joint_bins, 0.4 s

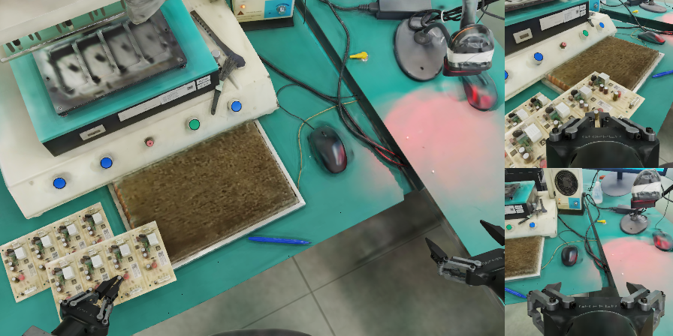R joints -122 72 71 134 21 -33 -39, 290 -334 197, 76 25 -60, 28 -96 -4, 102. L joints 90 3 34 -126 -46 -29 -34, 238 262 89, 71 -35 -61, -44 -90 0, 9. Camera 88 16 1037, 36 -1 -93, -3 -100 0

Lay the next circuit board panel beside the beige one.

128 128 128 128 128 128 128 255 139 129 141 142 139 102 121 0
